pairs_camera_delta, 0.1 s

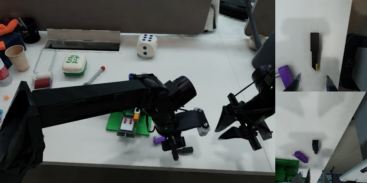R 231 118 591, -50 62 61, 8 73 -68, 26. L 110 148 614, 35 63 69, 7 72 -69, 32. Camera 616, 0 -68 -73

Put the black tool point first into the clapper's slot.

R: position x=+0 y=+0 z=+0 rotation rx=+0.0 ry=+0.0 rz=+0.1 grip=-1 | L: position x=+0 y=+1 z=+4 rotation rx=+0.7 ry=-0.9 rz=+0.0 grip=+1
